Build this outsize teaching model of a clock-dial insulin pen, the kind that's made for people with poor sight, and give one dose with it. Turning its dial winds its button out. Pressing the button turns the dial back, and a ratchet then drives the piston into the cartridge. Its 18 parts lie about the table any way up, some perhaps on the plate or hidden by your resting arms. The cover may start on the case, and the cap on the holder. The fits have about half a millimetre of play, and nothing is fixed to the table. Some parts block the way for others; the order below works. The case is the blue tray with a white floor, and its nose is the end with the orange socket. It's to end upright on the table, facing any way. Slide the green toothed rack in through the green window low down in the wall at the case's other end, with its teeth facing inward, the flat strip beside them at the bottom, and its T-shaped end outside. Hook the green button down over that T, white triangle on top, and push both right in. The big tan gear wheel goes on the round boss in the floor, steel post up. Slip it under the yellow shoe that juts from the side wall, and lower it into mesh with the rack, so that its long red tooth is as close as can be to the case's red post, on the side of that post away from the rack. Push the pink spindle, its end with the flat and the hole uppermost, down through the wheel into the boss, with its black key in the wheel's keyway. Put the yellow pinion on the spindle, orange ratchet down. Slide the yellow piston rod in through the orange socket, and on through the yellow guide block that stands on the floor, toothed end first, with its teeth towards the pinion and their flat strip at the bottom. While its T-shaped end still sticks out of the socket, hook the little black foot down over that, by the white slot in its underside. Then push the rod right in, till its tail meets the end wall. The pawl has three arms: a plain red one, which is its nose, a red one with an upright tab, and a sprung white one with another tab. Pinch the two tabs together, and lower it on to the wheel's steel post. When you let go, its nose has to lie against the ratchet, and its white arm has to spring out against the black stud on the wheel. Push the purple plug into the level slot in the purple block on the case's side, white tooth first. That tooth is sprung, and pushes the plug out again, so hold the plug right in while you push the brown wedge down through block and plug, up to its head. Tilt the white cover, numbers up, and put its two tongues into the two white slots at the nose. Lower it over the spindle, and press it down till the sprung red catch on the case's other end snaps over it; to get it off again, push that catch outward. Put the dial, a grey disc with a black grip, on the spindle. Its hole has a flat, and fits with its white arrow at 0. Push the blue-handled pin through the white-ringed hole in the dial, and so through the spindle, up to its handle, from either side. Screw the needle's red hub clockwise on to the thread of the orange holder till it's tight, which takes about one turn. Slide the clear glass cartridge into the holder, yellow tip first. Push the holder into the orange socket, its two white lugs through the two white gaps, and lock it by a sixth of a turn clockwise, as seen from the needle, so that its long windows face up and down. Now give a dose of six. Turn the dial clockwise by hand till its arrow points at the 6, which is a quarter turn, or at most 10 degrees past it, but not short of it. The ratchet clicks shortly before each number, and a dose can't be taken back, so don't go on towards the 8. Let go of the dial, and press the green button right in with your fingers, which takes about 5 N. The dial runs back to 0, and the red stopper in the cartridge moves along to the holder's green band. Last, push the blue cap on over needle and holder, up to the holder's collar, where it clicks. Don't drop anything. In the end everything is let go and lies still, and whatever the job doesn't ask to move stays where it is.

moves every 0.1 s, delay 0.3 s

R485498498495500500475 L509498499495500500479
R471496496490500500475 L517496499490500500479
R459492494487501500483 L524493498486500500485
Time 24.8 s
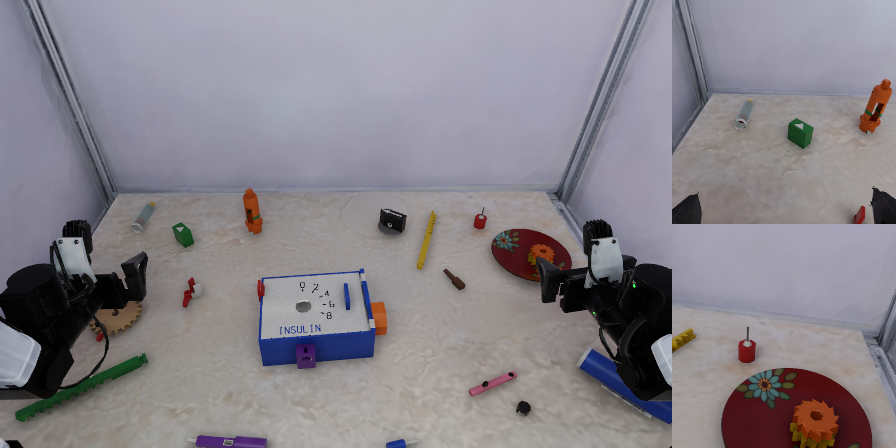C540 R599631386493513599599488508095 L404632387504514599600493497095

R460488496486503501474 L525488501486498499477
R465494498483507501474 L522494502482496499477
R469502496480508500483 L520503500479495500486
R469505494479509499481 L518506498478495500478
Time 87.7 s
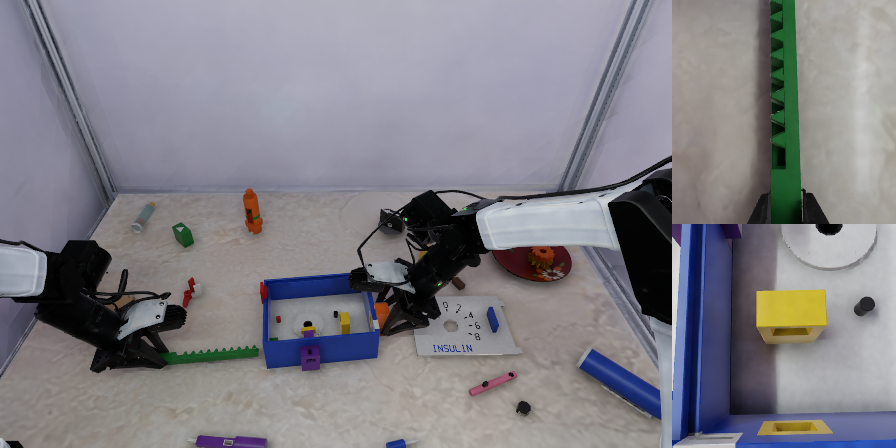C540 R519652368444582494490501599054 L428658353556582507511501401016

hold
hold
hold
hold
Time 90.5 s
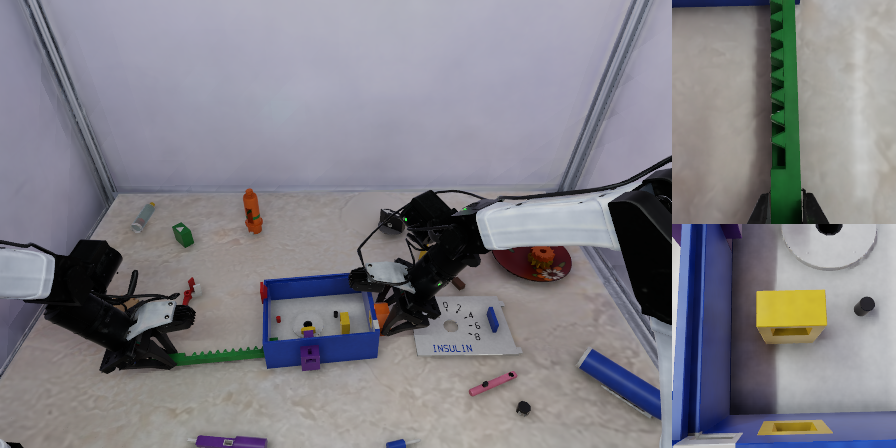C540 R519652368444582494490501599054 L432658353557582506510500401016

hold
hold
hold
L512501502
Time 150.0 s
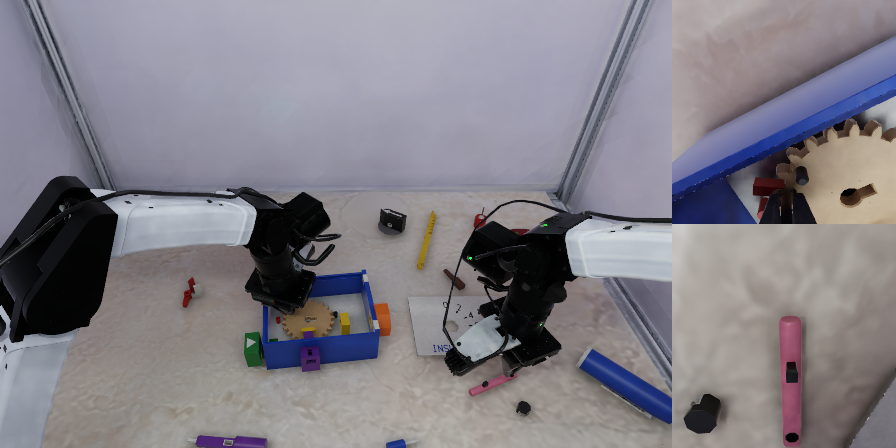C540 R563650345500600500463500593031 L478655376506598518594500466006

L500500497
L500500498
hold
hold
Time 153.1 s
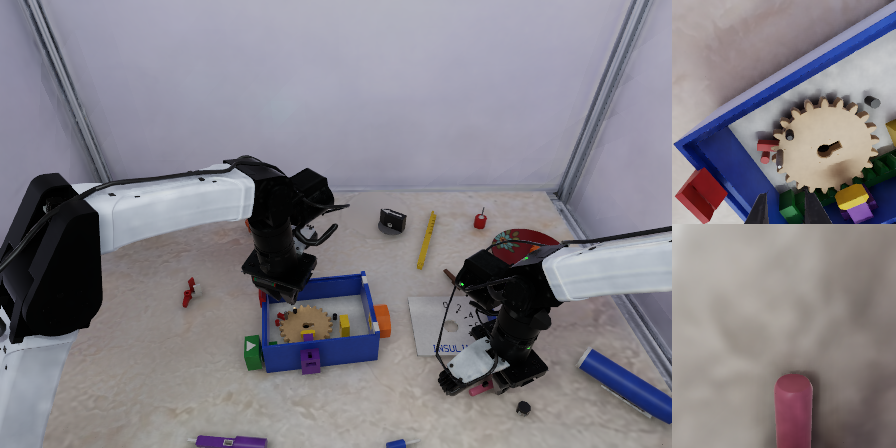C540 R563664345500600500463500593031 L478643372504599511593501462018

R500499500500499500494 L497485504503499498500
R500499500500500500488 L497487503503499499500
R500499500500500500488 L497487504504499499500
R500499500500500500488 L497487505504499499500
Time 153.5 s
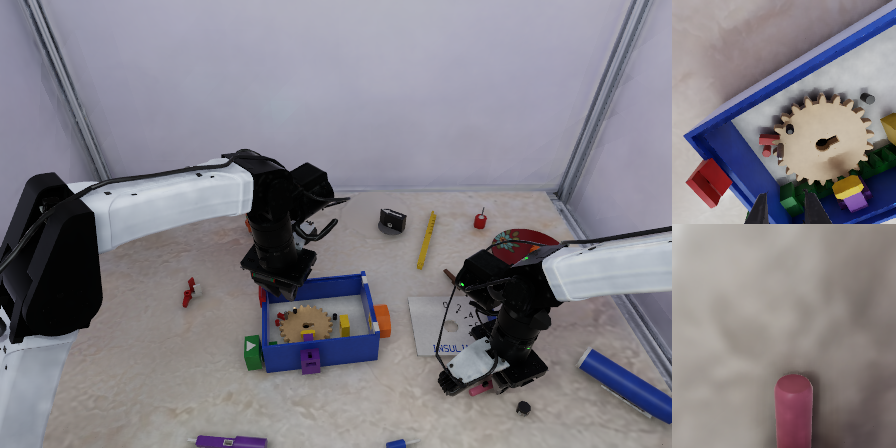C540 R563664345500600500463500593027 L478641372504599511593501462018

R500499500500500500491 L498488504504499498500
R500499500500500500493 L498490504503499498500
R500499500500500500494 L499494503
R500499500500500500495 L499500503
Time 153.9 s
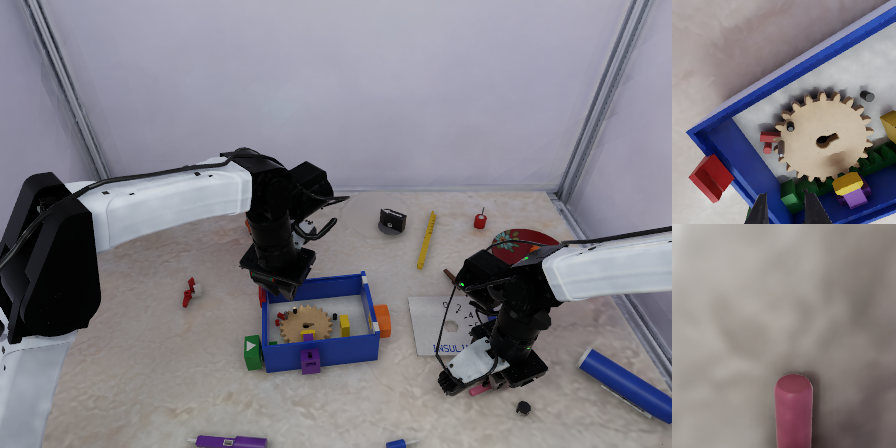C540 R563664345500600500463500593012 L478640372504599512593500462018

R500499500500500500495 L500504502
R500499500500500500504 L500505502
L500505502
L500505501
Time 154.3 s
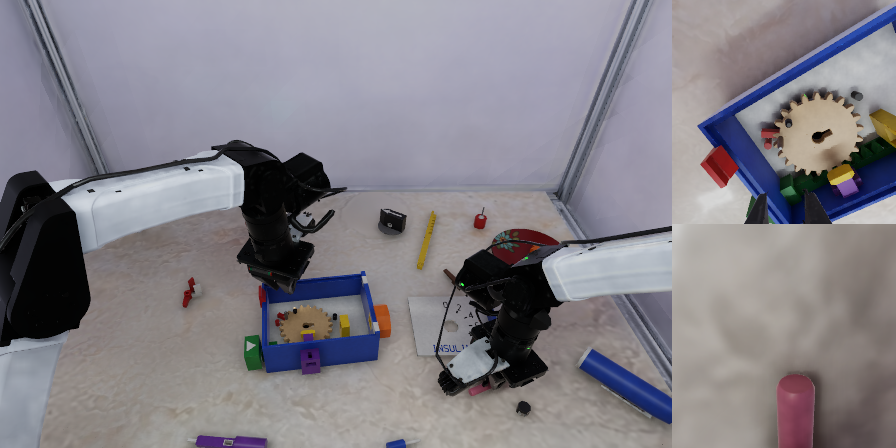C540 R563664345500600500463500593011 L478636372506599514593499462018

L500505501
L500505501
L500505500
L500505500
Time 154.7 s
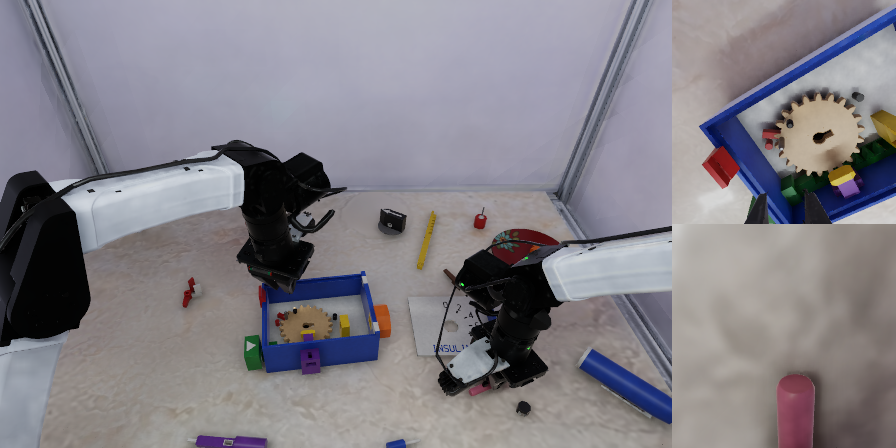C540 R563664345500600500463500593011 L478636373506599514593500462018

L499505500
L499505499
L499504499
L499504499
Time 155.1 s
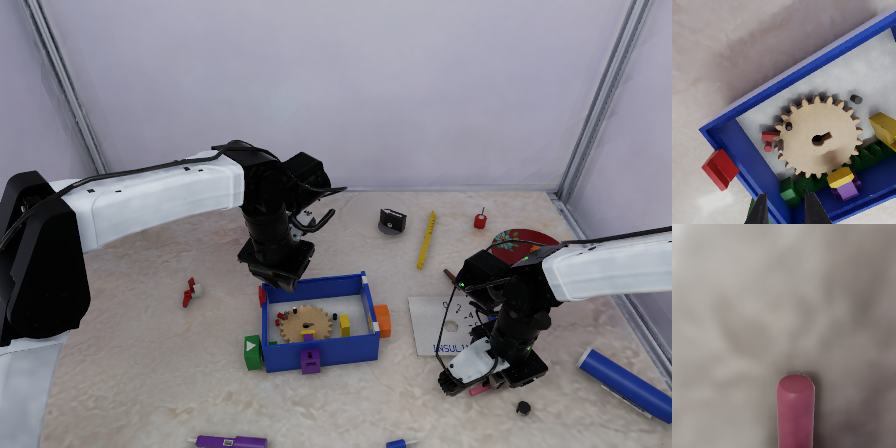C540 R563664345500600500463500593011 L478636373507599515593499462018

L499504499
L499504499
L499503499
L499502499
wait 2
R500484501 L503497498504496498500
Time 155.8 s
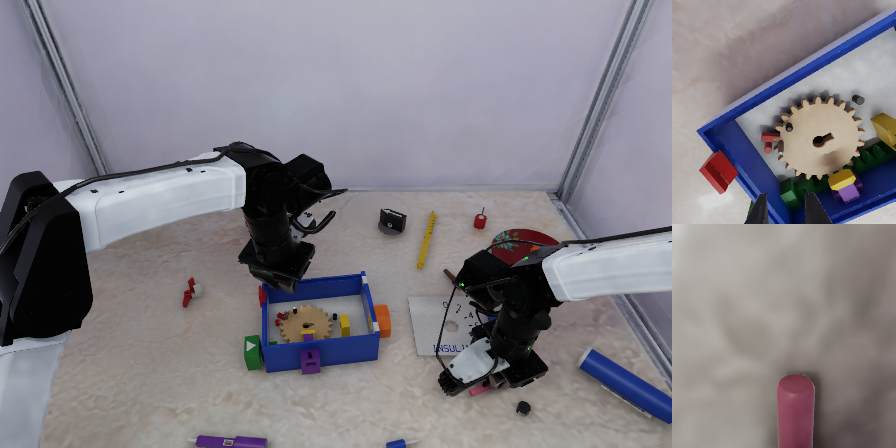C540 R563664345500600500463500593011 L478637373506599514593500462018

R500470500 L507493497508493496500
R499460501 L509489497510491494500
R495464507498507502500 L516474498516488489500
R495474508492513502500 L523461499521486484500
R494485508486519501500 L525456499525484482505
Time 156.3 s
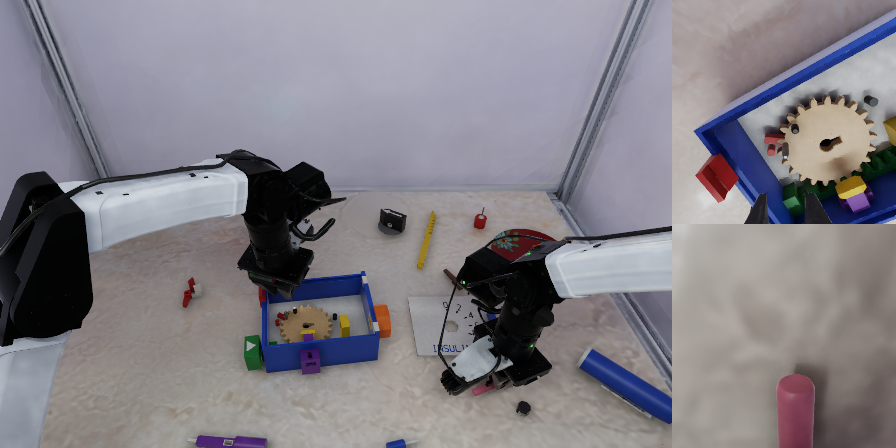C540 R563660344500600499463501593011 L477641372503599514594502466018

R493491508482523502500 L525457501525482482505
R493493507481525502500 L524460503525481482505
R492491505481526503500 L523462504525480482500
R490489505481526503500 L522462503525480482500
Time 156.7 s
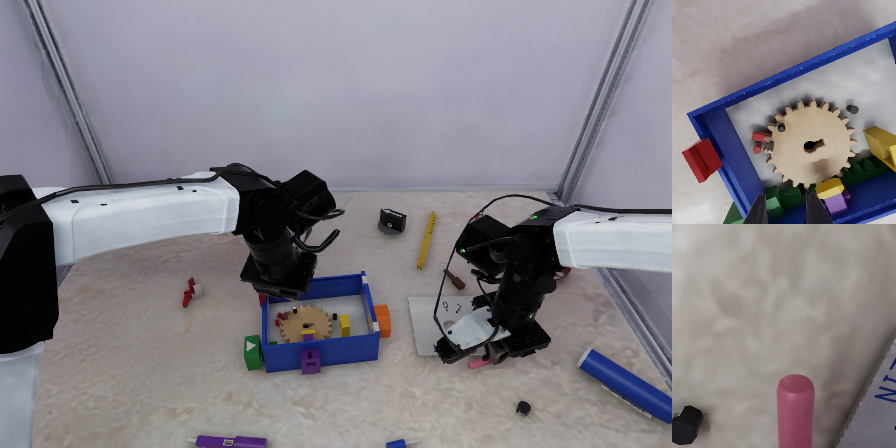C540 R561650348498600497471503596011 L480637370508595529597499476021

R488489505481526503500 L521459503525479481500
R487490505480526503500 L521457503526479480500
R487491505480526503500 L519456503526479480500
R486491505479527504500 L518456503526479480506
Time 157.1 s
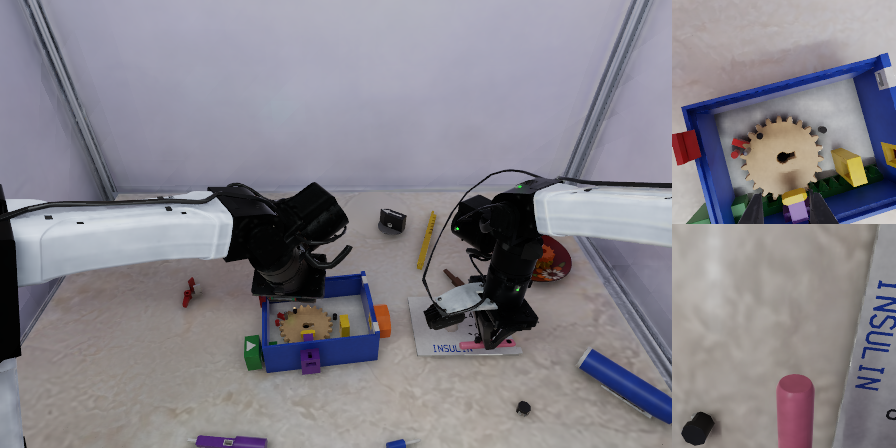C540 R558646353494598484492516598011 L486633368511587548599493490024

R484490505480527504500 L517456502525479480506
R482489505480527504500 L515456502525479480505
R481489505480527504500 L514458500525479481500
R480489506479527504500 L513460500525479481500
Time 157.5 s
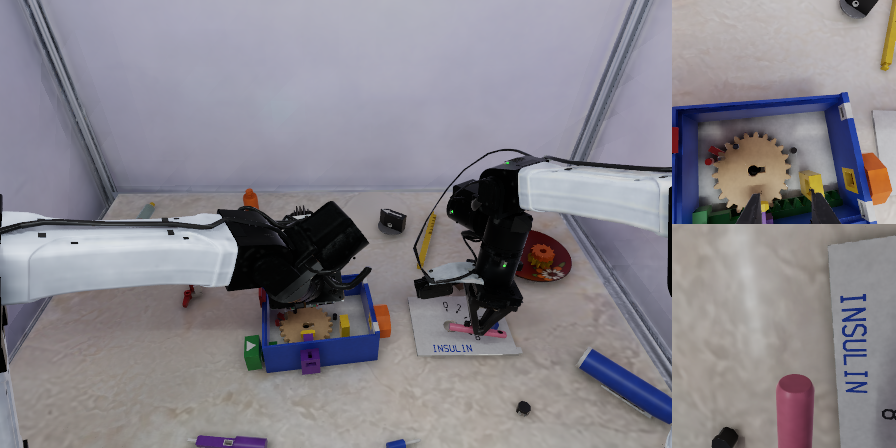C540 R555643357487595472513530594011 L492628367512574566598482503027

R480490507479527504500 L513463499525479482500
R478490508479528504500 L510471501519484486500
R477490508479528504500 L507476503513488489500
R476489508479528504500 L504476504509493491500
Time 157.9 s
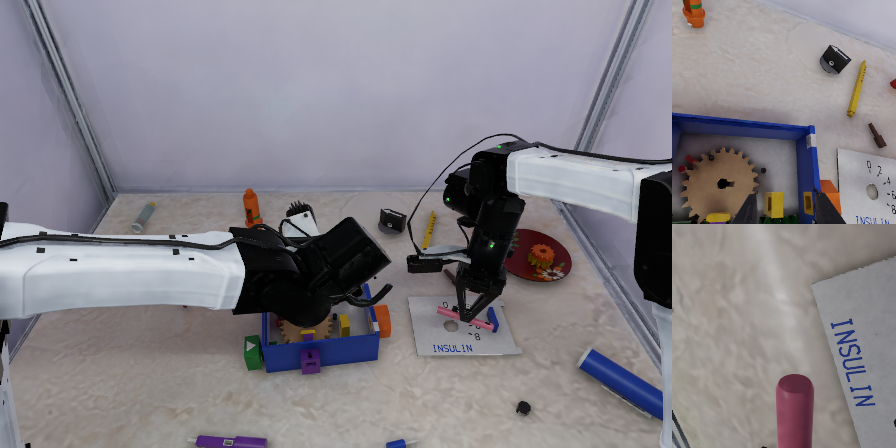C540 R550640360478590463533543584011 L496620366509557582593467513030

R475489509479528505500 L504475504507495492500
R475489510478528505500 L505478502506497493500
R474489511478528505500 L505480501505497494500
R473489513479528505500 L505482501504498495500
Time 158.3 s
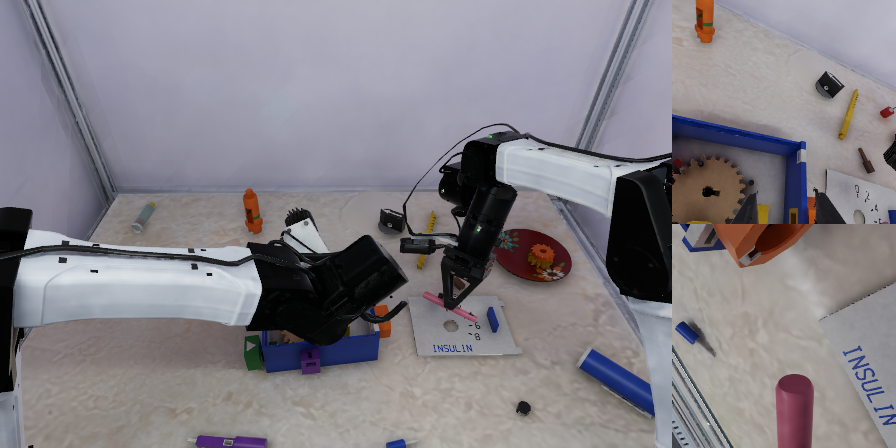C540 R544637363467584457549554568011 L497619366504549587590461518030

R473489512479528505500 L504488499503499497500
R472489512478528505500 L502496498
R470489514478528505500
R468489516479528506500
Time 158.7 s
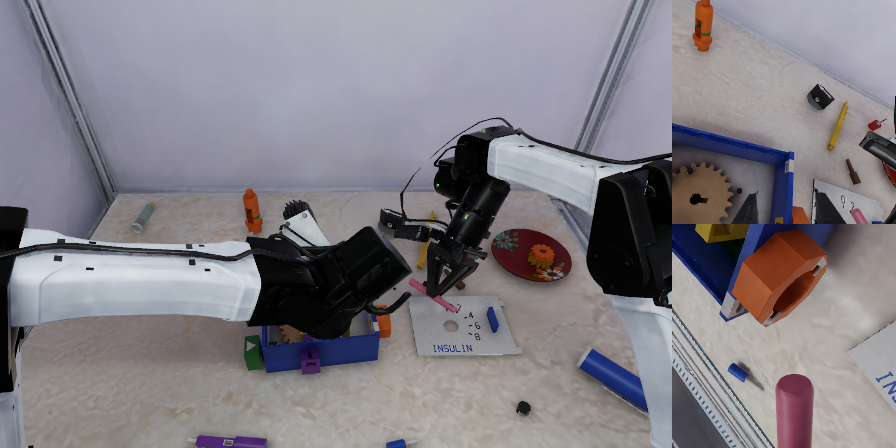C540 R537634367454577455561564547011 L498614367504545589587455519030

R466490517480527506500
R464490520481527507500
R461490522482527507500
R458491522482527508500
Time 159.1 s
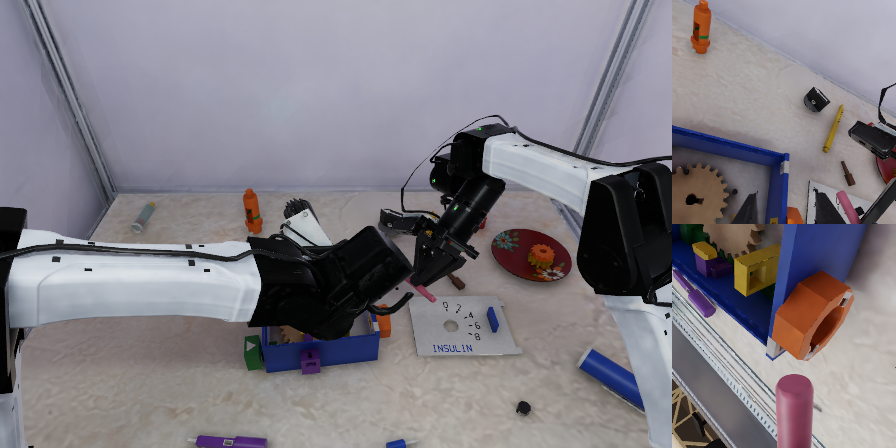C540 R531631369443569455568570520011 L499613367504544590587455519030

R457491522483526508500
R457491521483526508500
R459490521482526508500
R461485520484525509500
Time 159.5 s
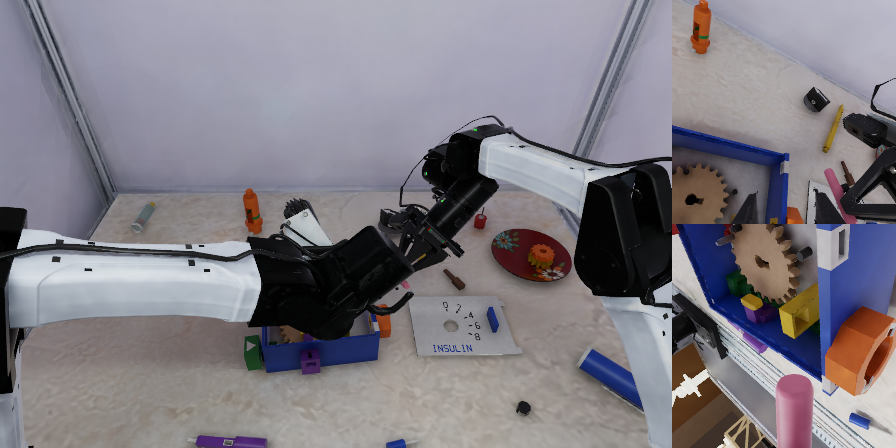C540 R522628374432562461569572493011 L499613367504544590587455519030

R464477519488522510500
R469472518492519511500
R476472515496513510500
R481475513497510510500
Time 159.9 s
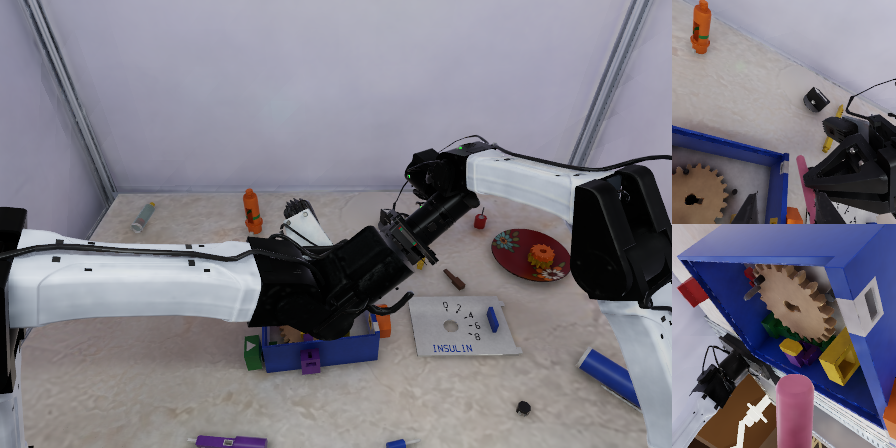C540 R513632377424556468565567464011 L499613367504544590587455519030

R483479510497508509500
R485481508497507508500
R485481506497506508500
R485479506498506508500
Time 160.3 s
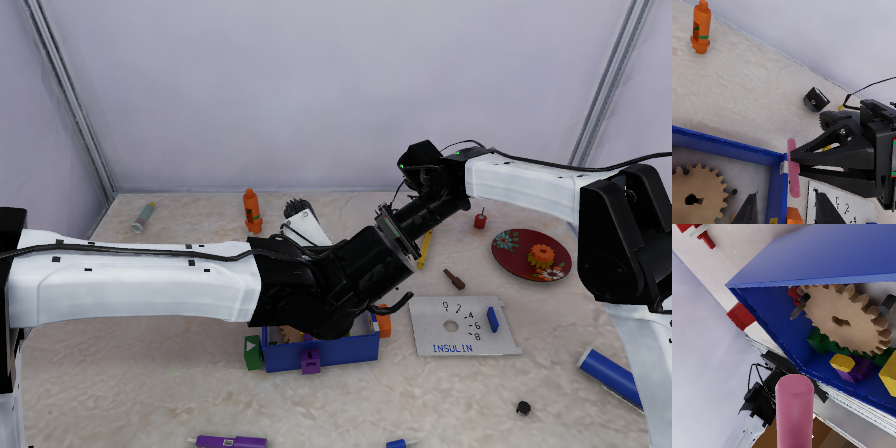C540 R507629381418553476557566451011 L499613367504544590587455519030

R486480506499506508500
R488480505499505507500
R491481504501504507500
R494482504503502506500
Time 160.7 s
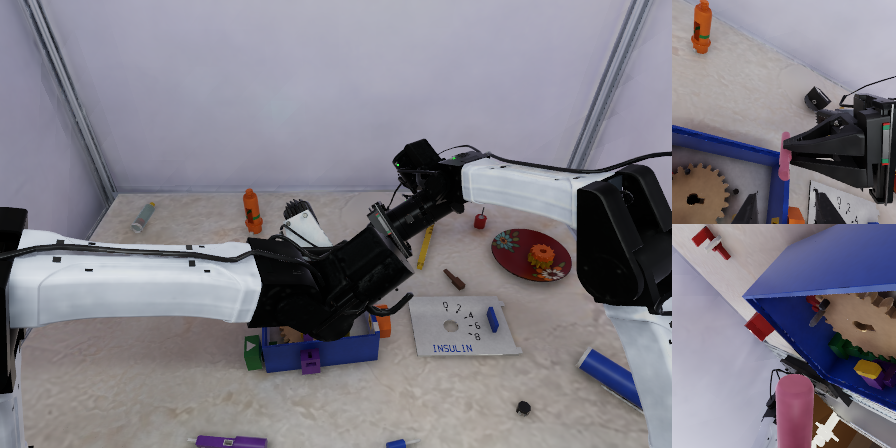C540 R503628383416551480552564443011 L498613367504544590587455519030

R496483503504501506500
R497483503504500506500
R497484503504500506500
R497485502504500505500
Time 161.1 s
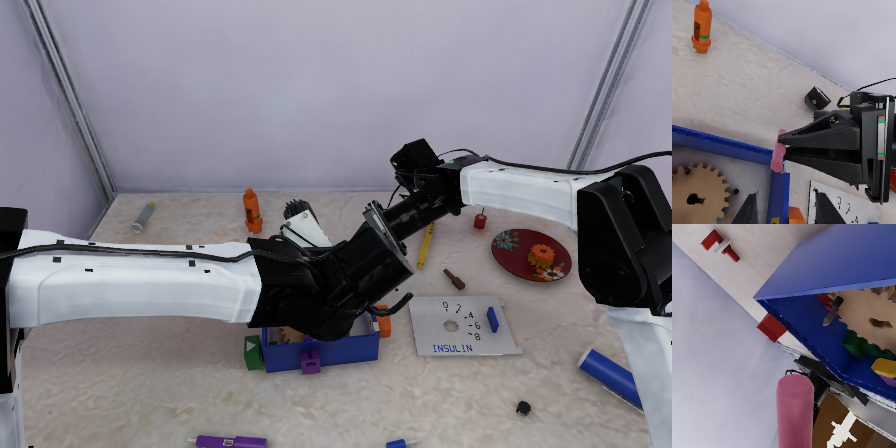C540 R502628383415549481549562439011 L498613367504544590587455519030

R498489501503499504500
R499494500501499503500
hold
R500502499
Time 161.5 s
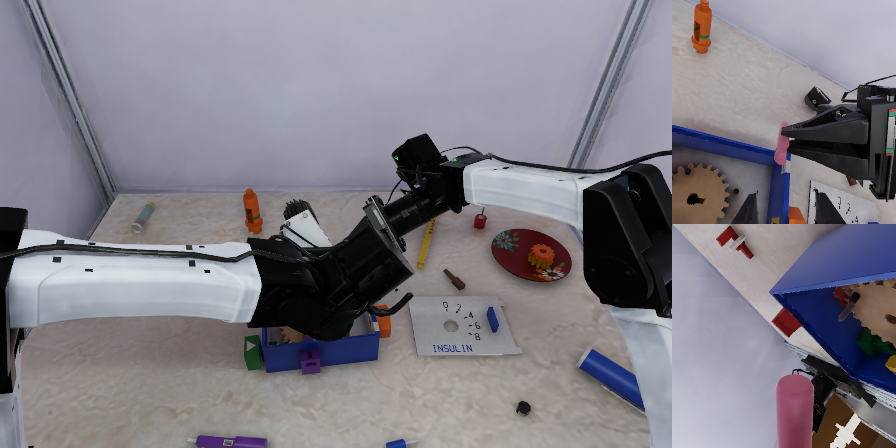C540 R501624384413547484547566441011 L498613367504544590587455519030

R500503499
R500503500
R501504500
R501504500
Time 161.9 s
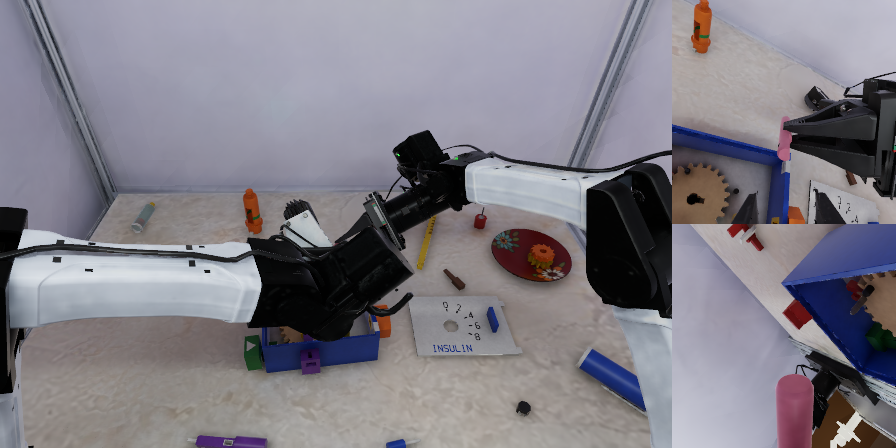C540 R501623384412545484545567442011 L498613367504544590587455519030

R501504500
R501504501
R501503501
R500503501
R500503500 L499503510
R500503500 L499506517
R501503501 L499508522
R501503501 L499509523501501501500
R500503500 L500509518
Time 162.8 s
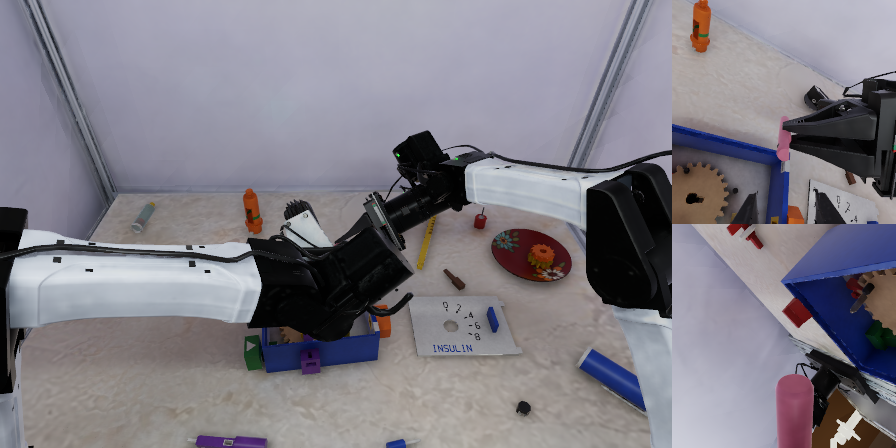C540 R501623384412545483545567442011 L499614367504544590587454518030

R500503500 L503511514500502503500
R500502500 L504509512
R500502501 L504510513
R500502500 L502510514
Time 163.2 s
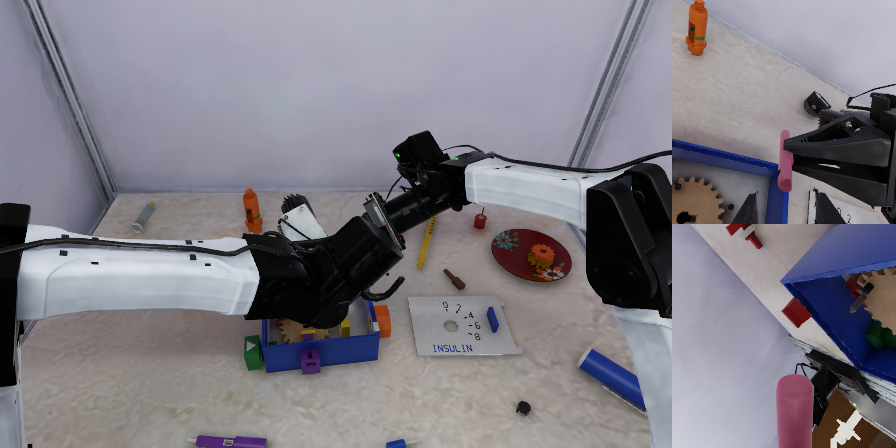C540 R501623384412545483546567442011 L498615372505544590586453518030

R500502501 L502509513
R499502501 L502508513
L502508512
L503507510
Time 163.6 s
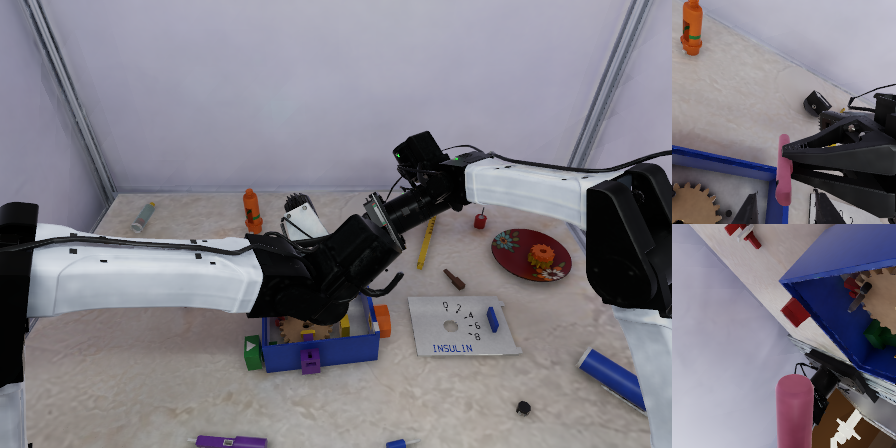C540 R501623383412545483546567441011 L498616374505544590587454517030

L502506508
L502505506
L502504506
L502504506
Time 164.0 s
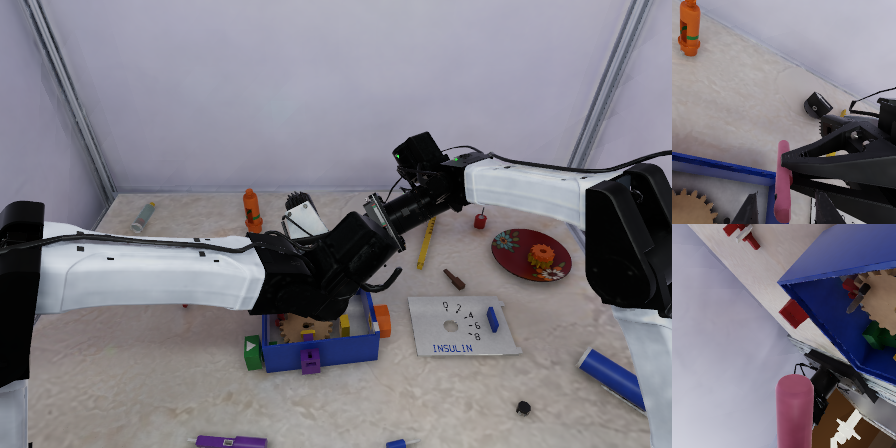C540 R501624383412545483546566441011 L498617376505544590587454517030

L502504506
L501504505500500501494
L502500503501500500494
L502496502501500499488
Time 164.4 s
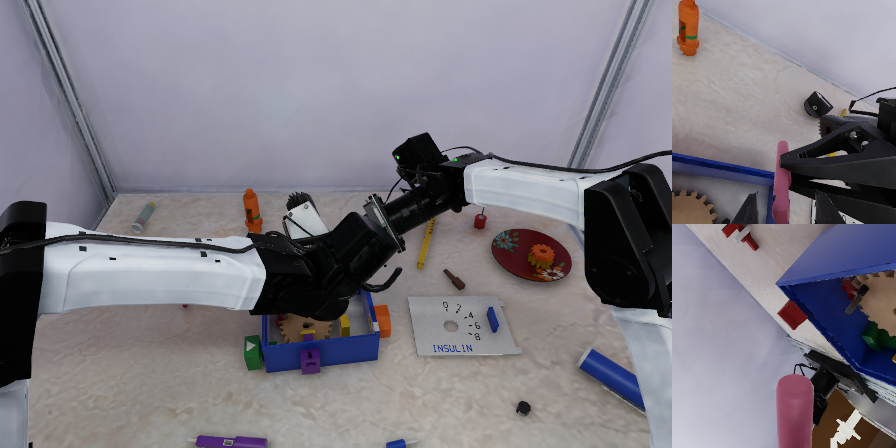C540 R501624383413545483546566441011 L499618377505544590587455517030

L502495501501500499488
L501496500501500499488
L501497500501500499491
L501497500501500499493
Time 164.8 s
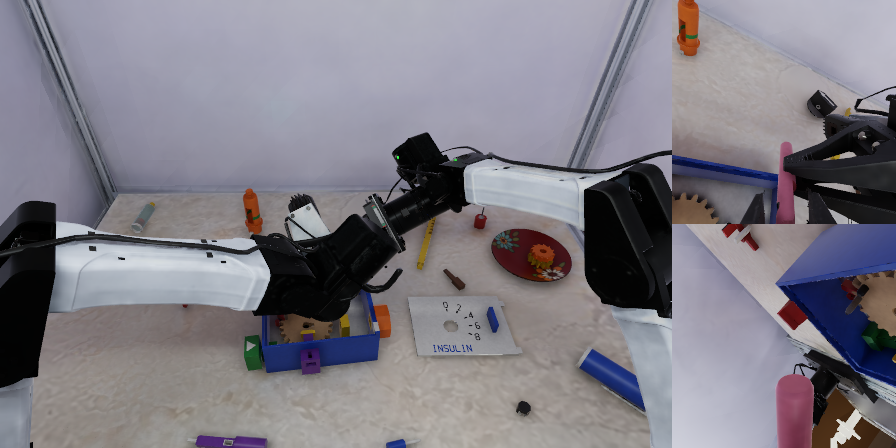C540 R501624383413545483546566441011 L499619378505544590588456517019

L501497500501500499494
L501497500501500499495
L501497500500500499495
L501497500500500499504
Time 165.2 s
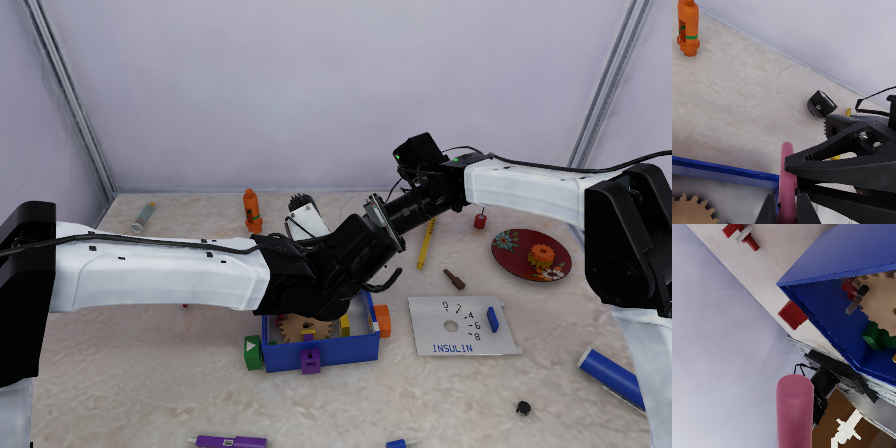C540 R501624384412545483546566441011 L499619378505544590588456517010

L501497500
L501497500
L501497500
L501497500
L501497500
